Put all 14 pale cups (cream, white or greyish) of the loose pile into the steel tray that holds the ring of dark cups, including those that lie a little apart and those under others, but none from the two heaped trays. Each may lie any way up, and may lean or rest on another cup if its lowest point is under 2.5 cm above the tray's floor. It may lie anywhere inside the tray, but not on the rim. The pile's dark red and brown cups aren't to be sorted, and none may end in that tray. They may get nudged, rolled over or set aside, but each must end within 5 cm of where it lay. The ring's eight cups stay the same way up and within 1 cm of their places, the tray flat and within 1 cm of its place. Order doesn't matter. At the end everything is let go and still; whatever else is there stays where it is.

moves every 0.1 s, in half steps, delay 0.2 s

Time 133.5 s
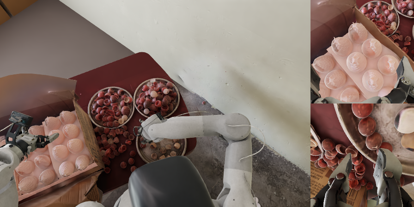C566 R479780332472595514562529427036e574703315 L391711321521559578596504472126e382720210

R424500493492504510500
R431500496493504508500
R454498498494504504500
R464502500496502505500
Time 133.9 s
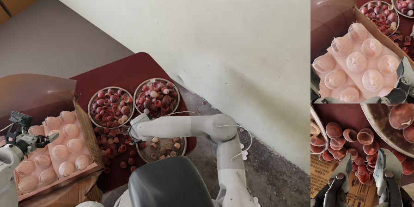C566 R464780330466594509558528424036e563707316 L391711321521559578596504472126e382720210

R464502500496502505500e475524497
R467502497e476526496
R471500498497502503500
R477500500
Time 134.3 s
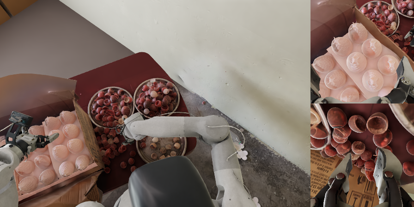C566 R457780330464593507556528422036e557710315 L391711321521559578596504472126e382720210

R483500500497502501500
R485500499
R485500499499500504500
R485500499
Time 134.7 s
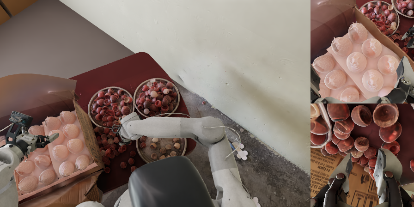C566 R453780330463593506555527421036e553712315 L391711321521559578596504472126e382720210

R487500500497502501500
R487500500
R493500502e496514499
Re501514498
